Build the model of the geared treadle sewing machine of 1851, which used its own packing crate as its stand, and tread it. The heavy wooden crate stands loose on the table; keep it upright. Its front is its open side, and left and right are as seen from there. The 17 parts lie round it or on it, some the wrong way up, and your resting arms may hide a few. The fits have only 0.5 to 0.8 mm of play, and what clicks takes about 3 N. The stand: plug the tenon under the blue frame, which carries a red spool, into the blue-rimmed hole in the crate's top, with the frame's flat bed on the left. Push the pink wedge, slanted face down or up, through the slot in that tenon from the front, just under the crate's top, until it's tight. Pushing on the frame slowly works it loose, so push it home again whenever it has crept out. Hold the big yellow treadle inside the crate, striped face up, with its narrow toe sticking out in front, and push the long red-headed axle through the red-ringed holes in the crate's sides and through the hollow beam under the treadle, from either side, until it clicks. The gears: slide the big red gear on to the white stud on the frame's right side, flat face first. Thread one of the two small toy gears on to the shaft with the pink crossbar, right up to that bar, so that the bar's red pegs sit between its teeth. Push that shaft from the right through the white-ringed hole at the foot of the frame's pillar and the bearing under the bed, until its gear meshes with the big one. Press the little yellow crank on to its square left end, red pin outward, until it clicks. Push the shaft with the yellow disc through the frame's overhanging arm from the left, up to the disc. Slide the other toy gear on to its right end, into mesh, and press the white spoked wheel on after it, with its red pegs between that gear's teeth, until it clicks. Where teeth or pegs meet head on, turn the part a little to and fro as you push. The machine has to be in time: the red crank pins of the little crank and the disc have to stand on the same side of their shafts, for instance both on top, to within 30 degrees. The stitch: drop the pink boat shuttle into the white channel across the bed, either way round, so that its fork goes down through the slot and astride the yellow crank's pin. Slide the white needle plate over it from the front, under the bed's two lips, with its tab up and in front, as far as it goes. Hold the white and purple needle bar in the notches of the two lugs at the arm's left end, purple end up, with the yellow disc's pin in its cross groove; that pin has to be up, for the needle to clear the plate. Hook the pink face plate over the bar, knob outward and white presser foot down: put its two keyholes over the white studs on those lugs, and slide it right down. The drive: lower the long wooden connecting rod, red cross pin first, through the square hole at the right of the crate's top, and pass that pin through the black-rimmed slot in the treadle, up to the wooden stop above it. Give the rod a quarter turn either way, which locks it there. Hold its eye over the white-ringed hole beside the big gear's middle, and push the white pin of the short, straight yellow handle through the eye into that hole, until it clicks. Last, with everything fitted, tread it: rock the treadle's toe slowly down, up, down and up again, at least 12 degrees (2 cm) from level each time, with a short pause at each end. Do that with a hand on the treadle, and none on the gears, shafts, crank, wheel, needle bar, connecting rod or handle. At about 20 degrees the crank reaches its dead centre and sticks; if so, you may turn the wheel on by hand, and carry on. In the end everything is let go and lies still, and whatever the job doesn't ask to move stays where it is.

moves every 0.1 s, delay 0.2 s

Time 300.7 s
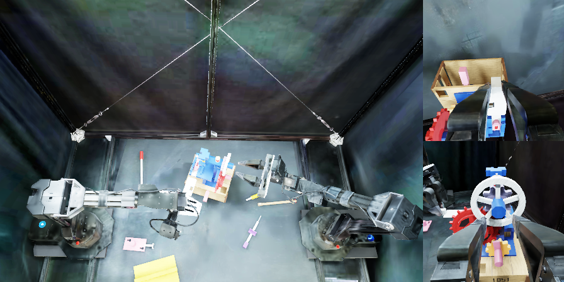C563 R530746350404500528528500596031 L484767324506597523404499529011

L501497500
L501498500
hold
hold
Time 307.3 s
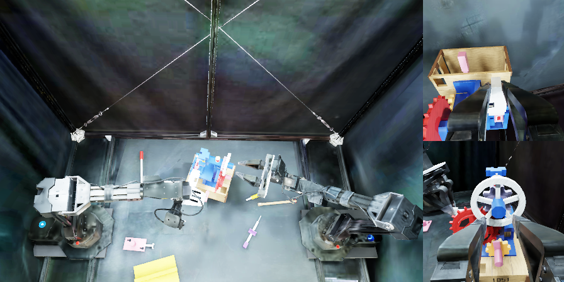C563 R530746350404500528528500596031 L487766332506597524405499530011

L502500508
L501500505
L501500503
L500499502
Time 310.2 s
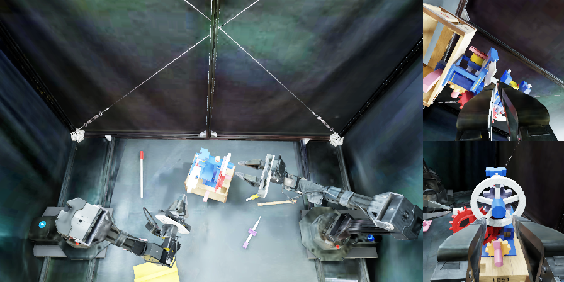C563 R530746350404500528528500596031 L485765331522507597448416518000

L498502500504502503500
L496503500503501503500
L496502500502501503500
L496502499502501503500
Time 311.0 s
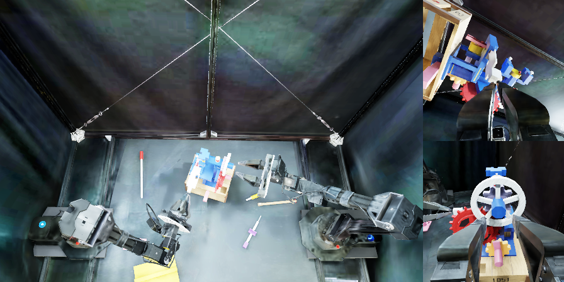C563 R530746350404500528528500596031 L487765331528500596452414514000

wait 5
L501500502
L503501505
L503502507
L505501508499500500500
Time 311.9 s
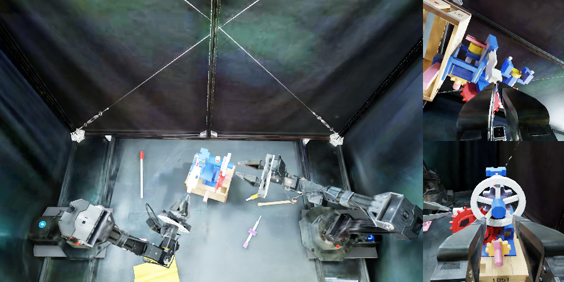C563 R530746350404500528528500596031 L487765331529500596453413514000

L505500509499500499500
L506498509
L505497508499499498500
L504497509
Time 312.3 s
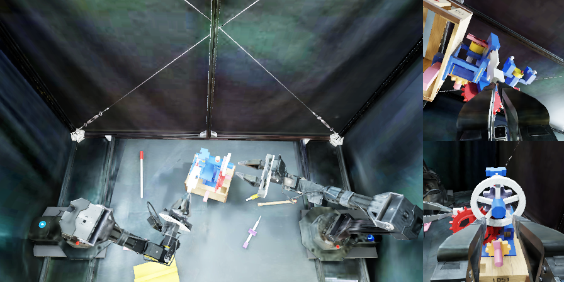C563 R530746350404500528528500596031 L488765332530500595453413515000

L505497510
L505497510
L505497510
L506497511
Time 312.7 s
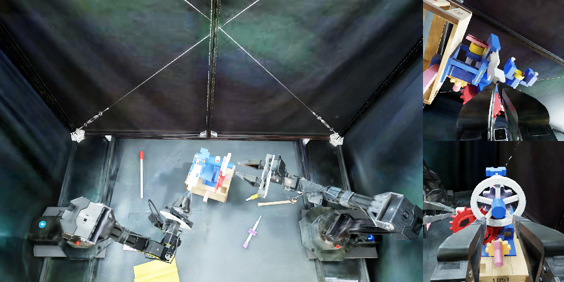C563 R530746350404500528528500596031 L489765334530500595453413515000

L505497510
L505497511
L505497510
L505497510
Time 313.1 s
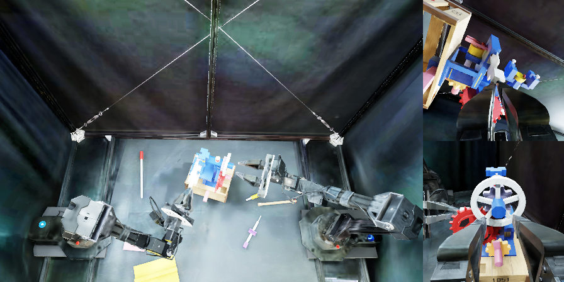C563 R530746350404500528528500596031 L490765337530500595453413515000

L505497510
L505497511
L505497510
L506497511499499497500
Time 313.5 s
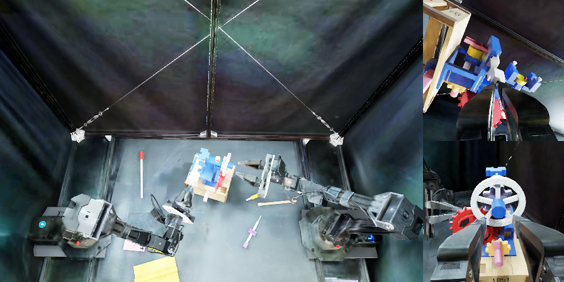C563 R530746350404500528528500596031 L490765339530500595453413515000

L506497511
L505497510
L504498508
L504498507
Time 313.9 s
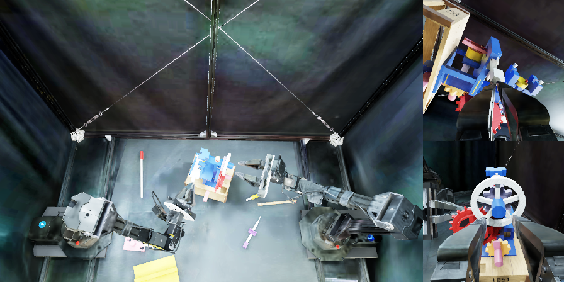C563 R530746350404500528528500596031 L491764342530500596452413515000

L502499508500499499500
L499500508
L498501508500499500500
L499501506
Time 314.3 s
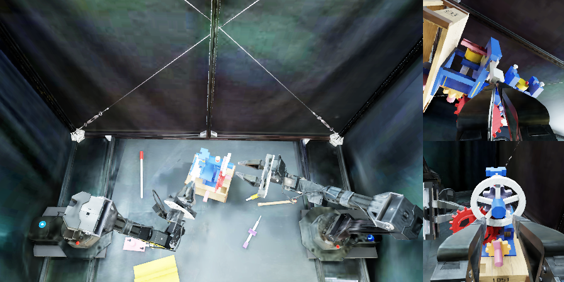C563 R530746350404500528528500596031 L492764343530500596452413515000

L499500505
L499500504
L499500504
L499500504
L499500504
L499500504
L499500503
L499500503
L499500503
L499500503
L500500500500500500500
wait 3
L496499492
L493499487
L493498482
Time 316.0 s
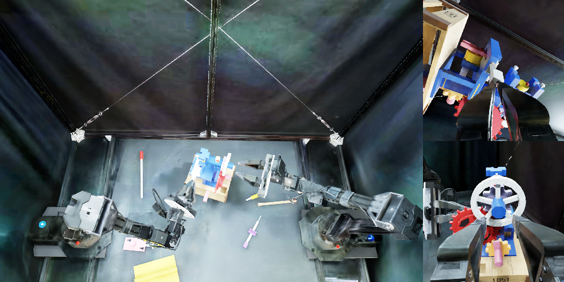C563 R530746350404500528528500596031 L491765344530500595453413515000

L496496479
L499496478501503499500
L500497480500503499500
L501499482
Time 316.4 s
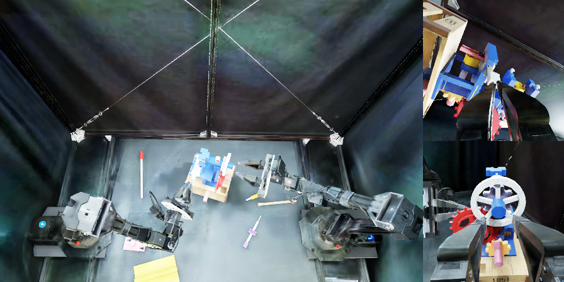C563 R530746350404500528528500596031 L488765342527500596453413514000

L502499481
L502499481
L502499480
L503499483
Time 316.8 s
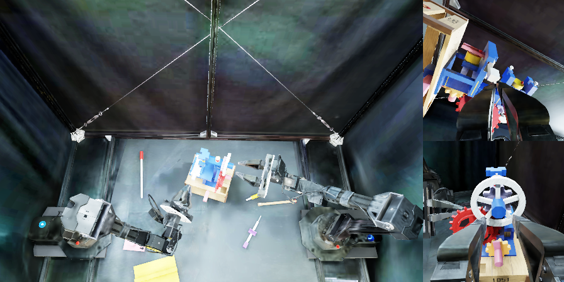C563 R530746350404500528528500596031 L488765339527500596453413514000

L504499486
L504499488
L504500489
L504499489
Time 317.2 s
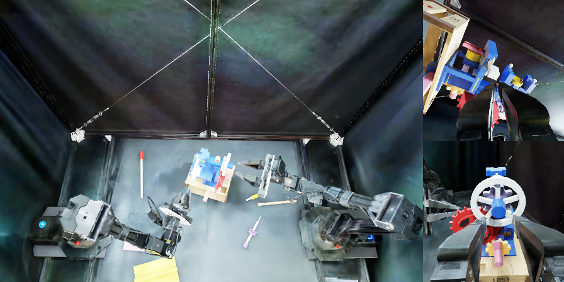C563 R530746350404500528528500596031 L487765337527500596453413514000

L504500490
L503500495
L502500498
hold
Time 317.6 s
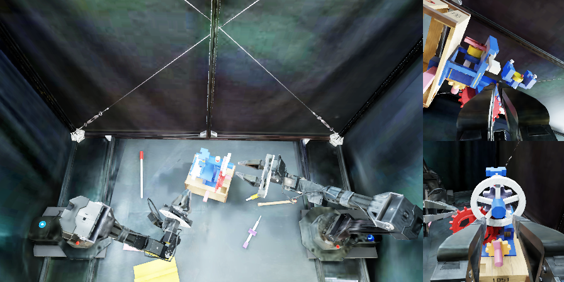C563 R530746350404500528528500596031 L488765335529500596453413515000

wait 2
L507511491497504502500
L514523484494507503500
L518530478492509504500
L513522485494506503500
